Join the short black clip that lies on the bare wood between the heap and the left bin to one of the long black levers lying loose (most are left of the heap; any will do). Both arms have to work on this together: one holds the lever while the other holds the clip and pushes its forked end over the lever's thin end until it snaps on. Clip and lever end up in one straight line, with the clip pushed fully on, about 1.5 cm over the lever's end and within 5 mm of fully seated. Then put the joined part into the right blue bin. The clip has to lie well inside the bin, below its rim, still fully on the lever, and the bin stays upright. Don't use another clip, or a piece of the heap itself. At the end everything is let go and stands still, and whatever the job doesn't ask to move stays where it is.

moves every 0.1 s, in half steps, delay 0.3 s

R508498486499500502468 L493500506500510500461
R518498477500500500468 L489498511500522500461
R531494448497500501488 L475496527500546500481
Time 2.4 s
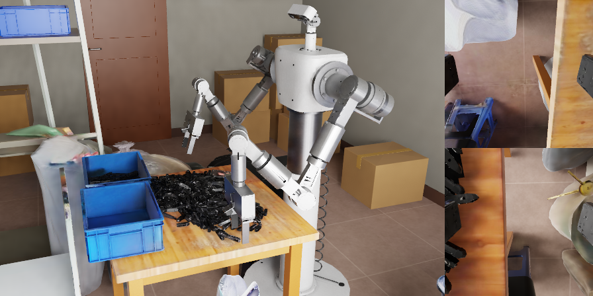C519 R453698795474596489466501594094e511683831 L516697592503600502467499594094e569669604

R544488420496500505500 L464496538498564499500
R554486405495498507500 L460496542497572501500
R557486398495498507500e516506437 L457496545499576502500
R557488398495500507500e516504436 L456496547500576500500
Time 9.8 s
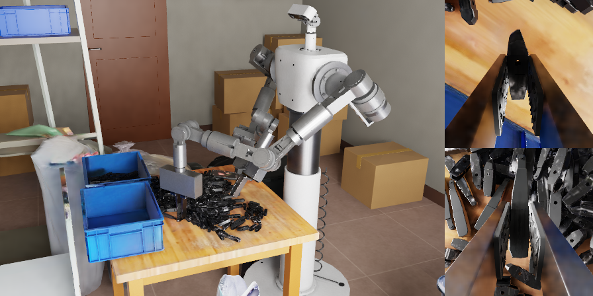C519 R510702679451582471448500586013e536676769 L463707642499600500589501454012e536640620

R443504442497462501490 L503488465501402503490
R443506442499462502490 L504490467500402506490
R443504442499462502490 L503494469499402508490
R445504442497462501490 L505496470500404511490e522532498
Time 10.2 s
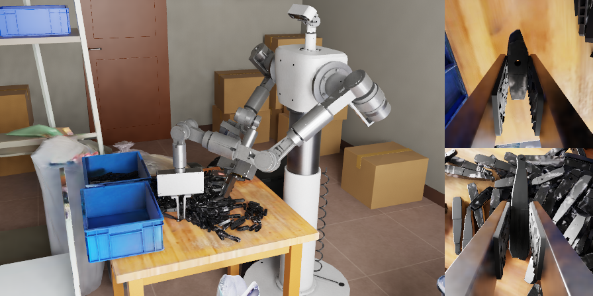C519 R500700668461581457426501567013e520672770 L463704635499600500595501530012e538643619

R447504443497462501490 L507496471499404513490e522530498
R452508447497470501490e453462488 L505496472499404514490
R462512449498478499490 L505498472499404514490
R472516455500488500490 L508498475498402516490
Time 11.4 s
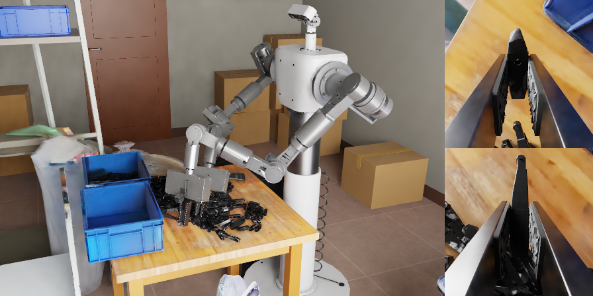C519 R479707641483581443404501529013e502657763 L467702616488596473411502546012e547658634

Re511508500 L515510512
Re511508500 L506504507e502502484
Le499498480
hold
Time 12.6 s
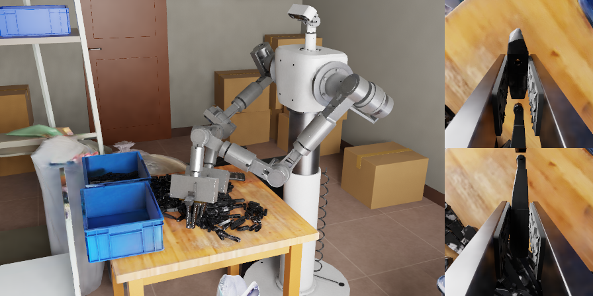C519 R479707640483580443404500528013e503657762 L473706620491595470404500529012e550661633

L504498506e496492460
L504504501
L501504503
L502506501
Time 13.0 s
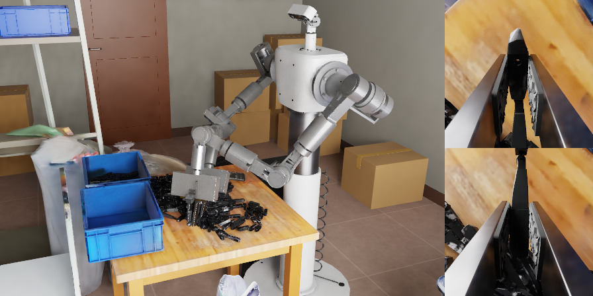C519 R479707640483581443404500528013e503657762 L474706621490595471405500531012e550661630

L500506500e499494476
L500506500e497492469
L500506500
L500506500
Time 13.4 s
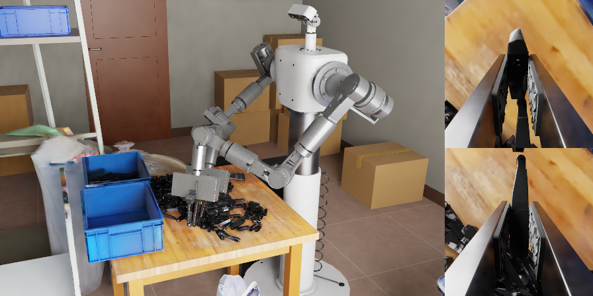C519 R479707641483581443404500528013e503657762 L474706622490595470405500531012e550661627

L500504504512500496490
L503504508524500492490e492482471
L503502510529500492490e490478464
L503500510530500490490
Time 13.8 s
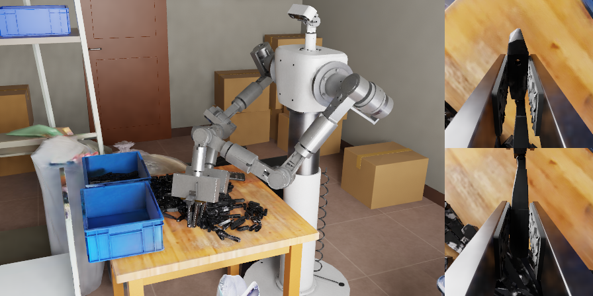C519 R479708641483581443404500528013e503657762 L474707622490596472405500532012e550660624

L505500510528500489490
L505500510527500491490
L502500511517500496490
L502500511509500499490
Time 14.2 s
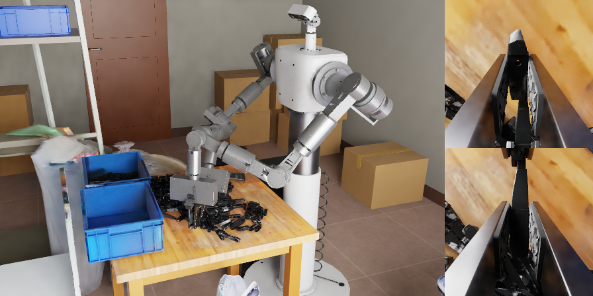C519 R479707640483580443404500528013e503657762 L475708624498600493405500531012e548657619

L505500510e501496481
L504500512e501494481
L502500505
hold
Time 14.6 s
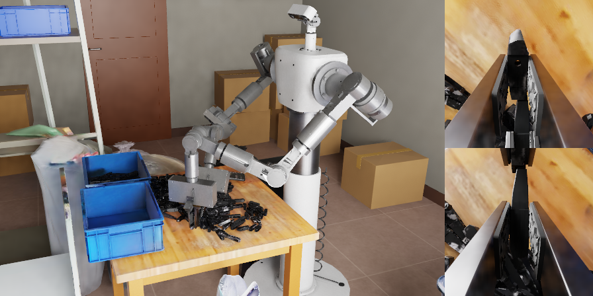C519 R480707640483581443404500528013e504657762 L475708625500600503405499530012e547655617

hold
hold
hold
hold
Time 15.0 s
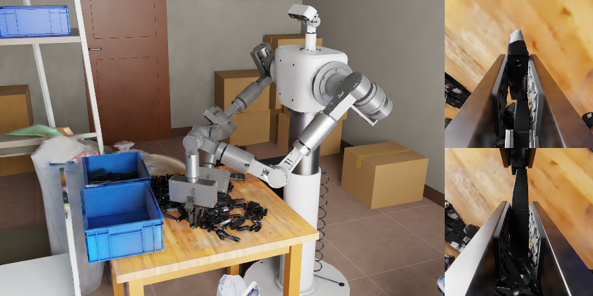C519 R480707640484581443404500528013e504657762 L476708626500600504405499530012e548655615

L501500503501500498523
L499500502501500498523
L499498502500502500510
hold
L498478493
L496456488e487474478
R499498504 L505442470500504500500e492472460
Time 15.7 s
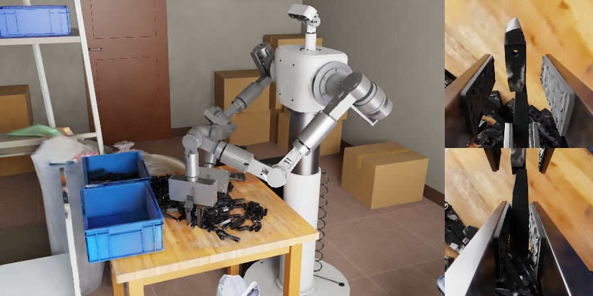C519 R479707640483580443404500528013e504657762 L476708627501600504405499531035e547654615

R495496507 L516438453500510500500
R483476528500506500490 L532450435500518500500
R469456548500512500490 L546464421500524500500
R452442569500518500490 L552470417500524500500
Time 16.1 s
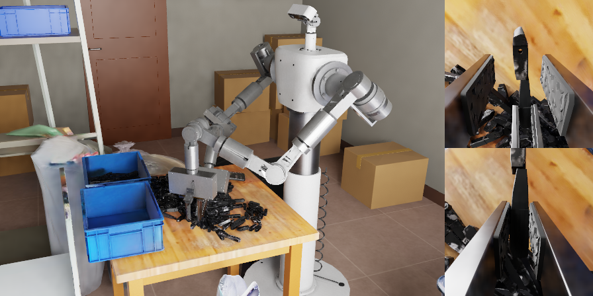C519 R479707640483580443404500528013e503658763 L476698623501600505406499534035e546650609

R442432583499520502490 L551472419498522499500
R438428588499520502490e474508539 L534480445498514499500
R438430588500520500490e479504533 L519490469500508500500
R427444588500524500490 L507496488
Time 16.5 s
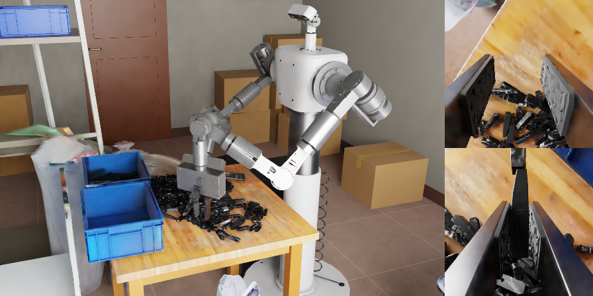C519 R472697652478580445407500538013e498659769 L485690607501600505414499550035e550648597

R417456586500526500490 L501498496
R406472582500526500490
R399488579500526500490
R397496578500526500490e492506527
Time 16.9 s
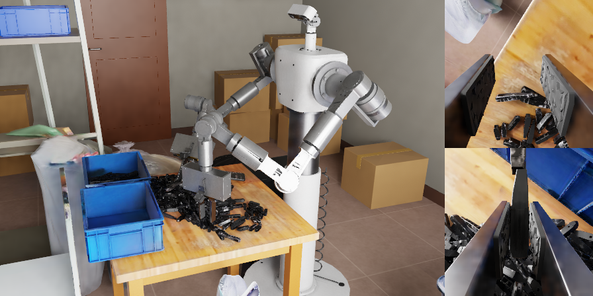C519 R457683671469580449415500553013e492660777 L489688601502600504417499555035e553648591

R396498575500528500490e496506520
R398502576500528500490
R398500576500526500490
R395498577500528500490
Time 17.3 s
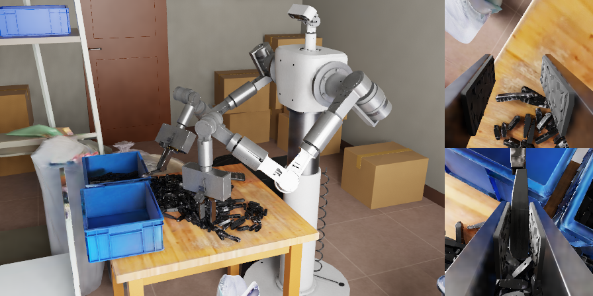C519 R435679688458580456428500569013e487659785 L489688601502600504417499555035e553648591

R396498575500528500490e487490510
R399504572500526500490e492492505
R402510569500524500490
R420538557500518500490
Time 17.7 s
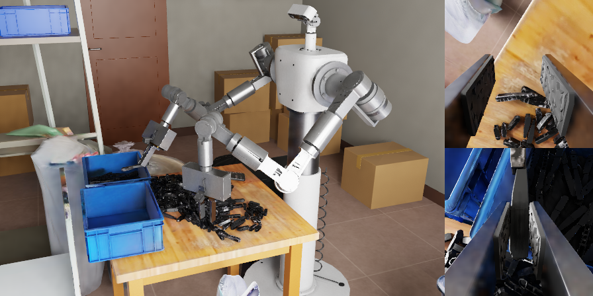C519 R413680704451580466444500583013e482657790 L489688601502600504417499555035e553648591

R440562543499514502490
R466574526502508501490
R483578511e526526499
R492568505e527524498
